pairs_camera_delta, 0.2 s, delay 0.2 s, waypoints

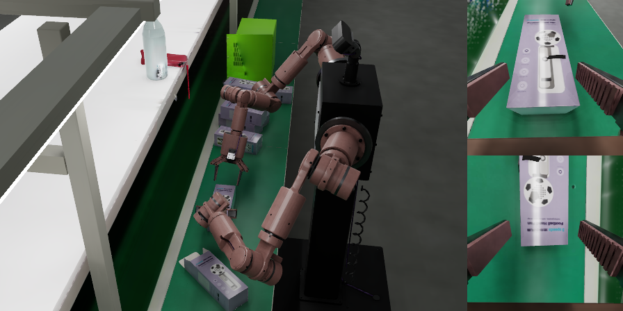R -28 103 1967, -20 95 23, -98 -21 3, 80. L -52 196 1873, 13 2 99, 99 8 -13, 80. Camera 1291, 0 -83 -56

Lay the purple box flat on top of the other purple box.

R: position x=-2 y=+10 z=-8 rotation rx=-0.2 ry=-0.5 rz=+0.2 grip=+1 | L: position x=+0 y=-6 z=-9 rotation rx=-0.1 ry=-0.1 rz=-0.2 grip=+1
